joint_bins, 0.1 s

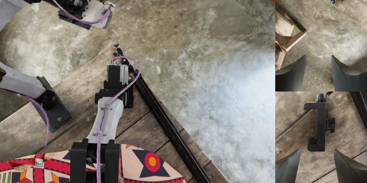R joints 50 100 58 -25 0 -1, 226 44 53, 25 29 -92, 77 -63 1, 56. L joints 2 79 102 -84 2 67, 277 258 340, 47 -2 -88, -80 -42 -43, 43. Camera 133 -187 893, 20 25 -95, 79 -62 0

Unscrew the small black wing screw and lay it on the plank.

128 129 128 129 128 128 169 128 128 128 128 128 128 127
